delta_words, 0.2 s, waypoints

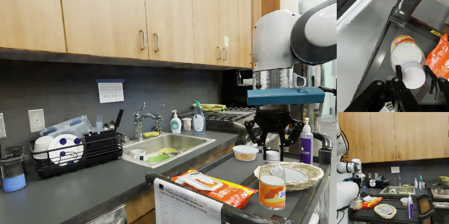R 255 186 503, 0 100 -1, -94 1 35, 34. Camera 377, -1 12 99, 100 6 0

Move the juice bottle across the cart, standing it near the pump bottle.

R right 43 up 54 away 69 tipaway 1 cw 10 close 34
